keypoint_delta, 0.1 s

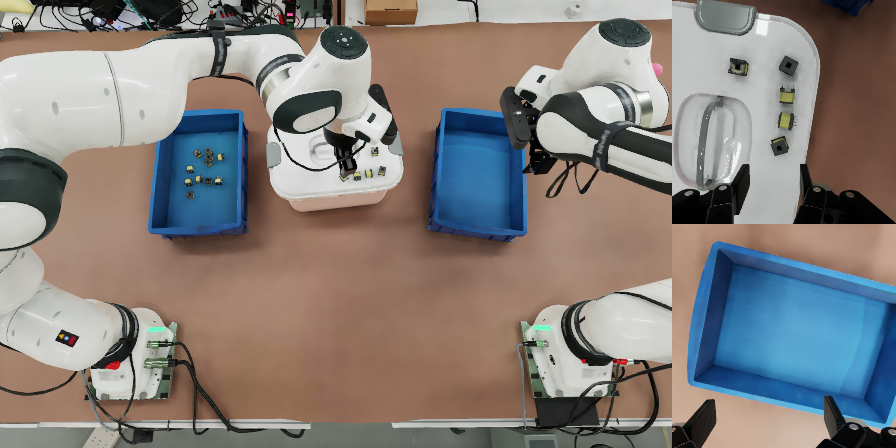R 414 800 462, 0 100 1, -12 -1 99, 90. L 8 802 446, 0 100 -1, 25 -1 -97, 47. Camera 1040, -1 94 35, 100 1 0

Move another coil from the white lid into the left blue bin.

R500500500 L498502498499500500499500500
